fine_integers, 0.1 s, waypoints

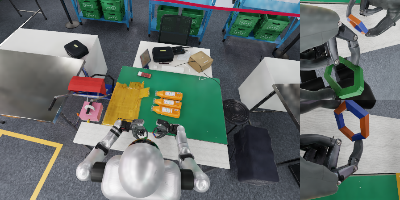R 354 -61 137, -63 72 -28, 77 54 -35, 50, tips 14 90 129, 8 142 142, -4 97 79, -24 102 82, -45 98 76. L 291 24 216, -80 -58 -18, -60 80 6, 44, tips -2 -94 126, -6 -139 144, -11 -95 78, -31 -98 78, -52 -94 71. Camera -85 -23 1341, 54 2 -84, 8 -100 3
35389,-6146,13671,-10736,-15306,-3354,4964,1376,9046,12911,764,14220,14196,-419,9686,7862,-2377,10197,8232,-4516,9846,7570,29097,2448,21632,5951,-16682,4160,4350,-207,-9424,12647,-569,-13917,14400,-1137,-9529,7766,-3095,-9831,7824,-5161,-9412,7129

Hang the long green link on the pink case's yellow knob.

31253,-1772,15303,-10567,-12321,-3496,303,1364,8996,12942,761,14272,14204,-419,9687,7861,-2378,10201,8221,-4516,9846,7570,29164,2498,21570,6019,-16746,4133,0,-220,-9384,12675,-569,-13917,14400,-1137,-9529,7766,-3095,-9831,7824,-5161,-9412,7129
